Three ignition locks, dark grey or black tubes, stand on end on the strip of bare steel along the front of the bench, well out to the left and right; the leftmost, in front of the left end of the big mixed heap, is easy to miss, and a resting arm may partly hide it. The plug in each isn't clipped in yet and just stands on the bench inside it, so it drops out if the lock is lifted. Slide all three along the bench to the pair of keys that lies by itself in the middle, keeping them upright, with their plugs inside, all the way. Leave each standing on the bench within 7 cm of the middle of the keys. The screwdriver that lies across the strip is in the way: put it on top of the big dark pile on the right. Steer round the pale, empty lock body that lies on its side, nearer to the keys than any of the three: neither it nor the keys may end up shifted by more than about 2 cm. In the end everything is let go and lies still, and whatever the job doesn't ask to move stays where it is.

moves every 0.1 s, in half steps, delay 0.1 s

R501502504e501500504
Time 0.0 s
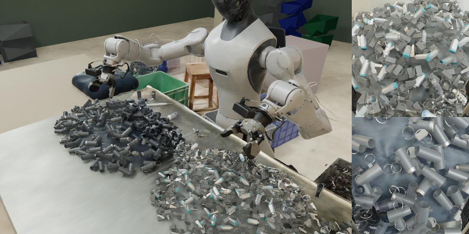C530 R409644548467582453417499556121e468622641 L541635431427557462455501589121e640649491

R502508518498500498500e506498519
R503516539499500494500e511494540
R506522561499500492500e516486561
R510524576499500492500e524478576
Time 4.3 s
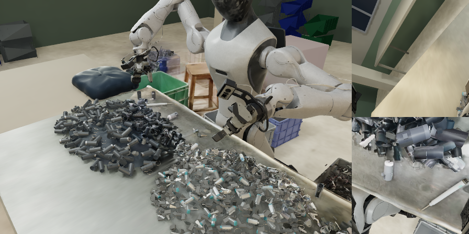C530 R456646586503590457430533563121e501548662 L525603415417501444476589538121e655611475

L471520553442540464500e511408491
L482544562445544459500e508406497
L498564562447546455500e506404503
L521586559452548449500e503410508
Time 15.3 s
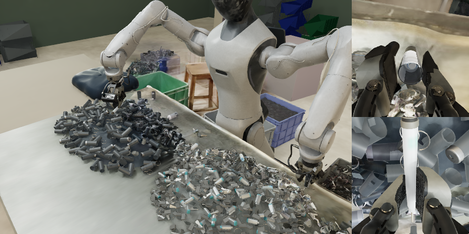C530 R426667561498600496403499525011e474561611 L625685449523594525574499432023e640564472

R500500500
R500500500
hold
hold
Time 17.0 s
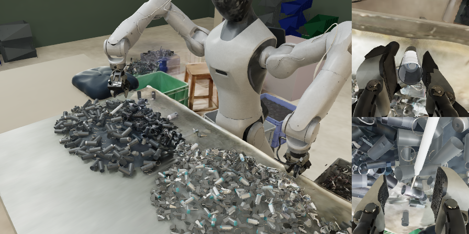C530 R431655570499600491400500506050e479553625 L618685464524594524574499433023e640560474

R541498560490472499500 L472500529
R541498558490472497500 L472500529
R539498556488472496500 L463502538
R539500556488472498500 L454502544
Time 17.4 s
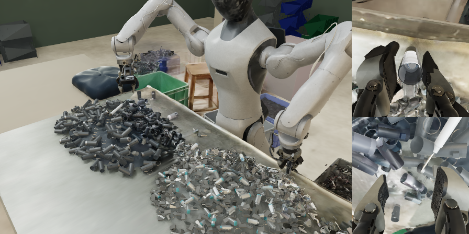C530 R438655581502599486401500487050e482553640 L614685469524594524574498433023e639561473

R539500556486472498500 L449500550
R539500556486472496500 L447500550
R537504555486470496500 L447502552
R535506553486468498500 L447502552
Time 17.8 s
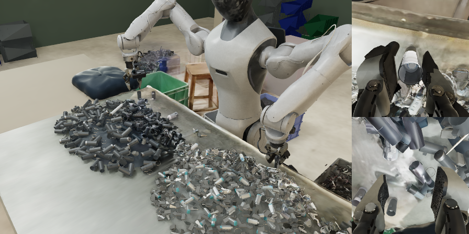C530 R447656596508598480407500463050e488558659 L603685479524594524574498433023e636564470

R532508545488468496500 L449500552
R527508538490466497500 L449500552
R522510551498462498500 L449500552
R523516555503462496500e509466475 L449502552
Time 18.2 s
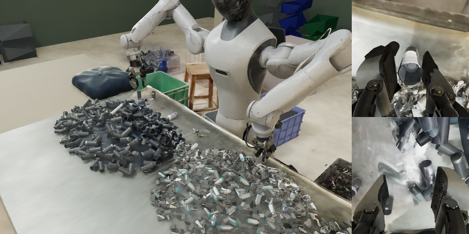C530 R452657604515596476420497440050e493559665 L593685489523594524574499433023e630567467

R520516547503464496500e501490492 L449502554
R514516544503464496500 L451500554
R513516538499464496500 L451500552
R512516532497464496500e494488481 L451500552e426494498
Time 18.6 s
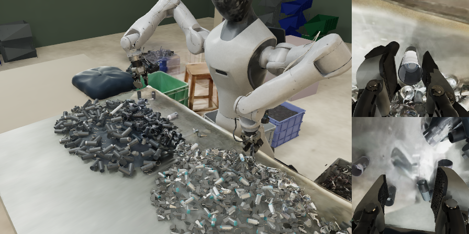C530 R456661614524596483439501420050e493556663 L583685499523594524574499433023e619569465

R512516532496464497500e491468459 L451502552e417488503
R512520546503462496500 L451502550
R512520546503462496500 L449500548
R511520540501464496500e489492476 L445500547e421492516
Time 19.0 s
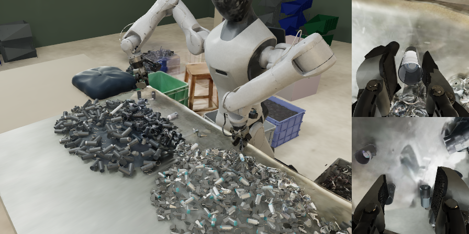C530 R459664621530595488464499407050e492554659 L573685510524594525574499433023e604568465

R513518538501464496500e491492479 L442500543e414482525
R513520542500462498500 L441500535
R513520540498462498500 L434502530
R513520538501464496500 L434502530e427490535
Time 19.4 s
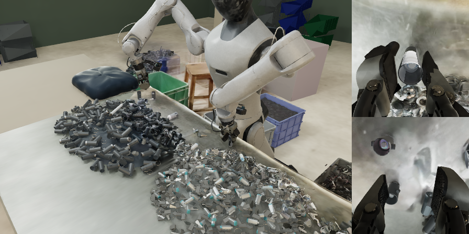C530 R461667629533594496491499400050e490554657 L562685518524594525574499433023e589567470

R514518534501468496500 L430500523e426482545
R512516530499470496500 L430500513
R510510517501484496500 L428500513
R507504505e497496492 L427500517
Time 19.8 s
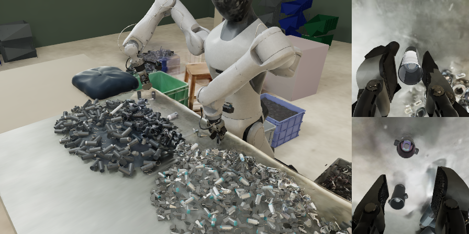C530 R462670634535594502510499400050e489554656 L550685521524594524574499433023e578566476

R504502501 L427500521e441494549
L435500522e443490553
L459500509
L467502508
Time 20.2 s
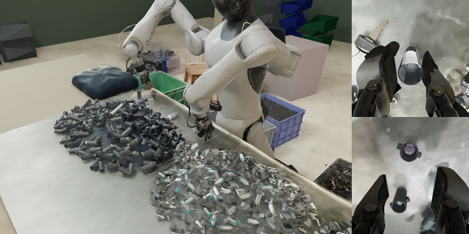C530 R463670635535593503510499400050e488554655 L537685525524594524574499432023e567566484

L466500514
L467500518e474496533
L472500516e476492533
L479500505
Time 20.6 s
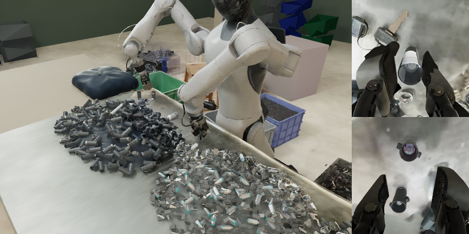C530 R463670635535593503510499401050e488554655 L532685528524594525574499432023e563566488

L483500504
L485500506
L487502508e487496521
L487502510e487494523
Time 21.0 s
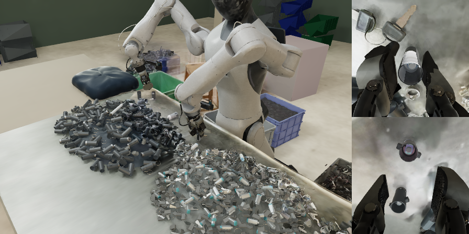C530 R463670635535593503510499401050e488554655 L529686529524594525574499432023e561566491

L487502504
L487500504
L491500505
L496500503
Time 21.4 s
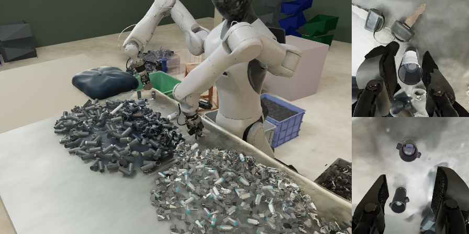C530 R463670635535593503510499401050e488554655 L527686530524594524574499432023e559565494

L496500503
L497500504
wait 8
R502502500500486500500 L498500500502500500520
R506506501500474500500 L498500500502500500520
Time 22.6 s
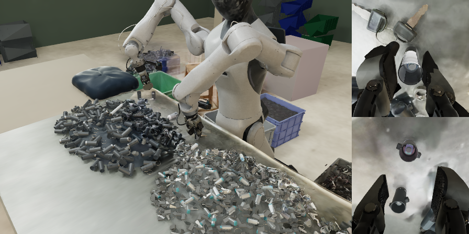C530 R463671635535594504514499401050e488554655 L527686531524594525574499432024e559565494

R508508501500470500500 L498482498500500500518
R508508501500468500500 L501464496
R508508501500472500500 L501442494e520448519
R506506501500476500500 L505430495e525438523
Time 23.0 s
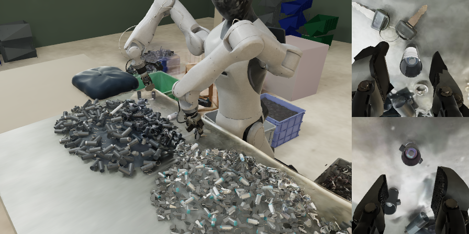C530 R464672635533594511535499406050e488554653 L527679531524593526574500433042e561561494

R506504503500480500500 L504436488
R506506503500476500500 L523456475498498500500
R506508503502470500500e495492479 L541468465498496502500
R506508501502468500500e493492475 L550478456498494500500
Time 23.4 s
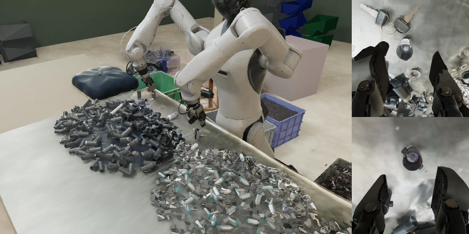C530 R465673636531594516549498413050e487553652 L530670529523594526574500433042e567553496

R508508503502468500500 L550484454e544466490
R508508503500470500500 L552488454500496500500e543470492
R508508503500470498500 L555488453
R506510503500470498500 L555486453498496500500
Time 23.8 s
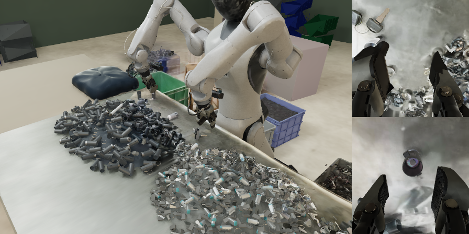C530 R466675636526594523569499428050e486552648 L541667519522594526576500435042e577547492

R506512503500472500500 L554486455498494500500
R509522505500484500500 L552486454
R513534508e481512487 L552486456500496498500
R511536509e479516489 L552488456500494500500
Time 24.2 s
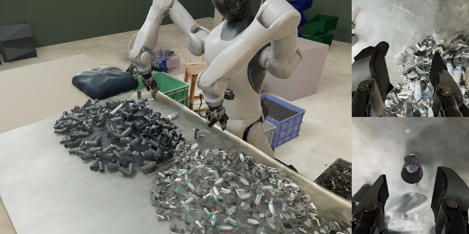C530 R467680637523594526578498437050e484553647 L551664511522594527578500437042e587543489

R509528511 L548490460
R503518508 L534492474
R499508504 L527492479500498498500
R497502504 L527492477
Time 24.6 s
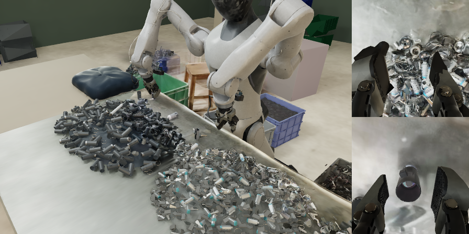C530 R469683638524594526578498437050e482555646 L559663505521594527579500439042e594541487

L525494477498496500500
L520496482
L518496486
L511498491
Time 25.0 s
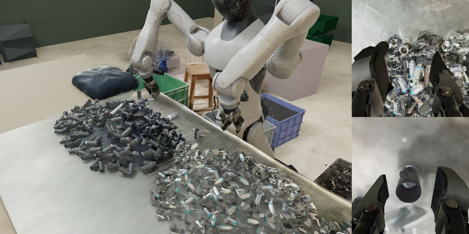C530 R469683638524594526578498437050e482555646 L562662502521594527580499440042e598540487

L509498493
L509498493
L511496491
L513496490
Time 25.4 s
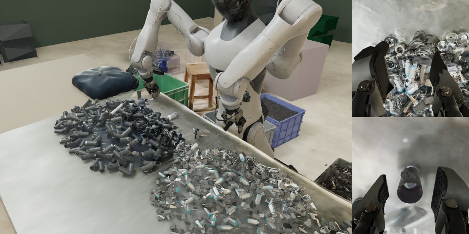C530 R469684638524594526578498437050e482555646 L564661500521594527580499440042e600540487

L513498490
L509498493
L504498497
hold
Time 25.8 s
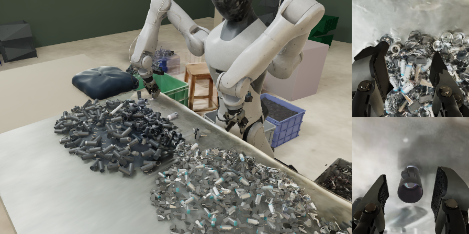C530 R469684638523594526578498437050e482555646 L565661499521594527580499440042e601539487

hold
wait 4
R500500500500500500460
R500500500500500500460
R500500500500500500462
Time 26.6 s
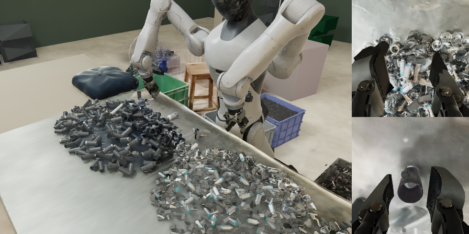C530 R469684638523594526578498437026e482555646 L566661499521594527580499440042e601539487

R500500500500500500475
R500500500500500500475
R500500500500500500475
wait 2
R510498487500502500490
R521496477500506500490
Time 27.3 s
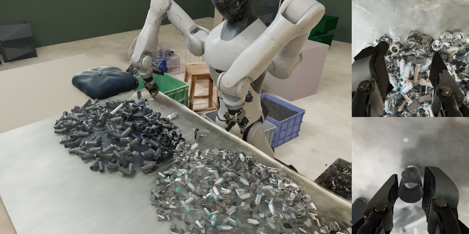C530 R469684638523594527577499436026e482555646 L566661499521594527580499440042e601539487

R539496461500508500490
R546498454500508500490
R553498448500508498490
R553500448500508498490
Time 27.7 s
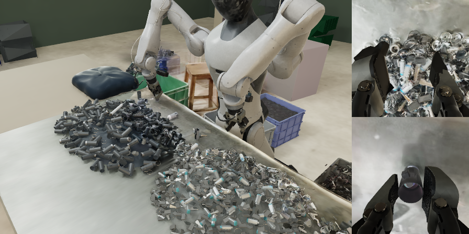C530 R477683629524594525572500431026e482555645 L566661499521594527580499440042e601539487

R555500449498508498490e491498477
R555500449498508498490e491500475
R553500452502508498490
R553500450500508498490
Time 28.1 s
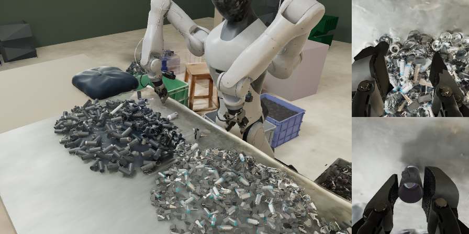C530 R486683619526594523567500426026e480556642 L566661499521594527580499440042e601539487

R555500449498508498490
R555500449499510496490
R555502449499506496490e482514471
R555502449500504498490e481512463
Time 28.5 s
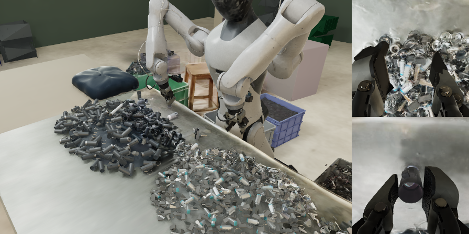C530 R495683610528594521562499421026e477558640 L566661499521594527580499440042e601539487

R555500453
R553500450500500498490
R553500450498502498490
R553500450
